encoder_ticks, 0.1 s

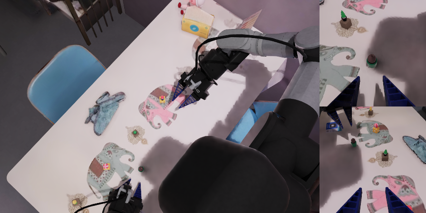R joints -15 -87 43 -94 25 -54 -26, 287 -251 160, 14 85 -50, 99 -16 0, 36. L joints -21 70 -68 -119 53 6 109, 232 70 68, 26 -77 -58, -95 -32 0, 37. Camera 148 23 1115, 18 -22 -96, -78 -63 0
1875,1057,2534,981,2330,1430,1750,36,1804,2843,1269,689,2653,2117,3284,37

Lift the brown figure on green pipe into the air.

1875,1058,2534,981,2330,1430,1750,36,1813,2779,1290,725,2632,2150,3284,35
